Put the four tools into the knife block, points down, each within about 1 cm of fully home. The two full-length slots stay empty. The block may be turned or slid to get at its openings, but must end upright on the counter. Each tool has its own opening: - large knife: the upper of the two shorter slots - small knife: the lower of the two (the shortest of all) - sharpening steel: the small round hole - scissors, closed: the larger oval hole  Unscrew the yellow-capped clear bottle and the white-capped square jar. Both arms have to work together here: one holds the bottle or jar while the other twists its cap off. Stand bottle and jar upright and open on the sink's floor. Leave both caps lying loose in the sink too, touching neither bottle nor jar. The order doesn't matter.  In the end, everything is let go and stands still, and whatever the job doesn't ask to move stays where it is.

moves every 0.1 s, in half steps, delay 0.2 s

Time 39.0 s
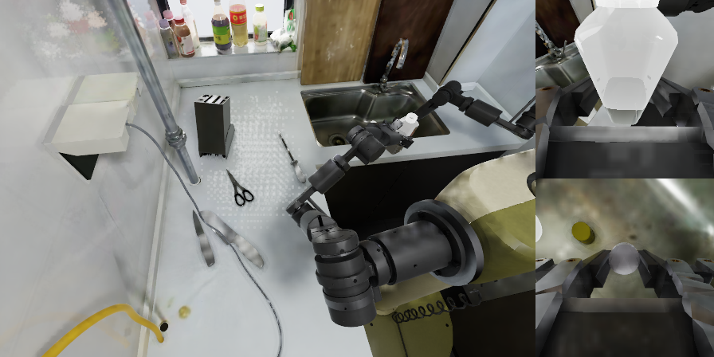C555 R658743484486594531573489568036e724656411 L632677425575546548554500416058e525677343

R500506500
hold
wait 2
R500500500500498500524
R500500500500498500524
R500500500500500500522
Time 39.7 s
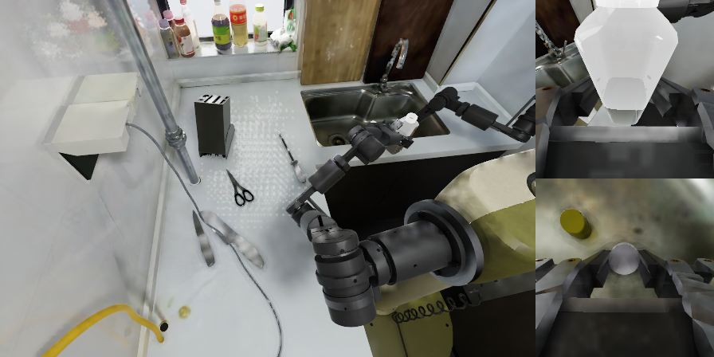C555 R658748483486594530573489568036e722658410 L632677425575546548554500416058e525677343

R500500500500500500508
hold
hold
hold
R500474500
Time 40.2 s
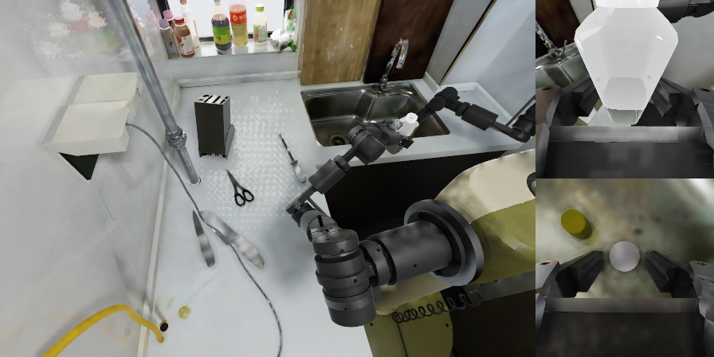C555 R658748483486594530572489568058e723658410 L632677425575546548554500416058e525677343

R500448500
R492424494498504501500
R484408484496506501500
R480402477494506502500
R474400473493508504500
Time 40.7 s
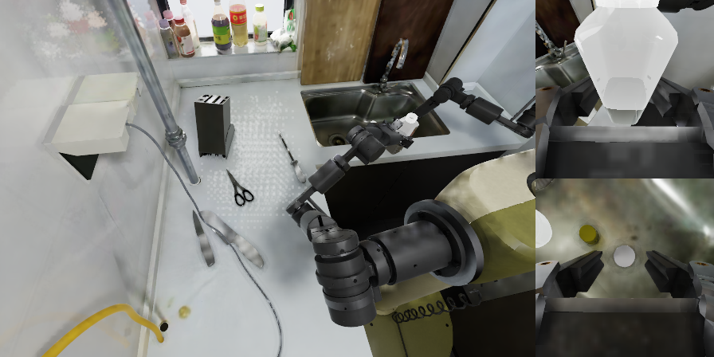C555 R657736482486595529574490567058e724653412 L632677425575546548554500416058e525677343

R475400470493510504500
R473400469495508504500
R476402466497508503500
R476402466497508503500
R477402464497508503500
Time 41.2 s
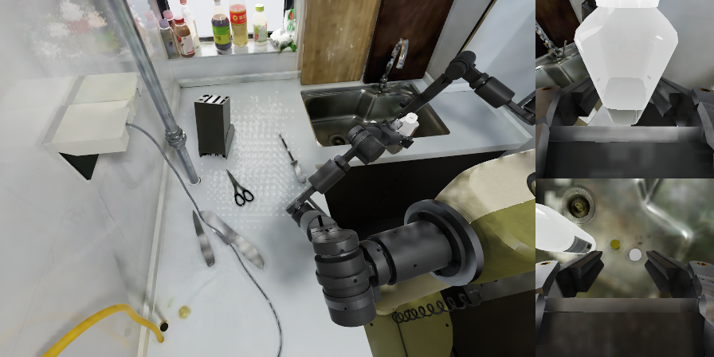C555 R650709474485596525579496561058e721642416 L632677425575546548554500416058e525677343

R474402462498508505500
R476404460498508505500
R477404457499508504500
R477406453499506504500
R479406450499506504500
